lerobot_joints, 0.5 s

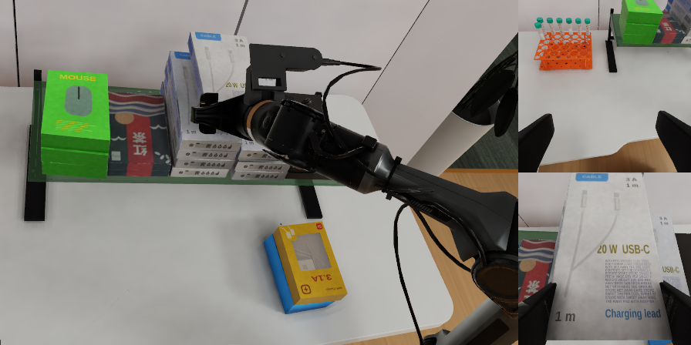R joints 45 98 -84 -47 55 68, 397 -80 288, 75 -4 -66, -4 -100 1, 85. L joints -6 1 -28 -1 65 -2, 101 293 267, 84 -13 -53, -12 -99 6, 100. Camera -110 200 859, 52 -38 -76, -25 -92 29
{"right_j1.pos": 44.5, "right_j2.pos": 98.4, "right_j3.pos": -84.1, "right_j4.pos": -46.8, "right_j5.pos": 55.0, "right_j6.pos": 67.9, "right_grip.pos": 85, "left_j1.pos": -6.0, "left_j2.pos": 1.5, "left_j3.pos": -28.1, "left_j4.pos": -1.4, "left_j5.pos": 65.0, "left_j6.pos": -1.5, "left_grip.pos": 100}

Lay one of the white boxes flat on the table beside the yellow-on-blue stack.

{"right_j1.pos": 22.1, "right_j2.pos": 70.7, "right_j3.pos": -55.4, "right_j4.pos": -29.9, "right_j5.pos": 36.3, "right_j6.pos": 38.3, "right_grip.pos": 70, "left_j1.pos": -6.0, "left_j2.pos": 1.5, "left_j3.pos": -28.1, "left_j4.pos": -1.4, "left_j5.pos": 65.0, "left_j6.pos": -1.5, "left_grip.pos": 100}
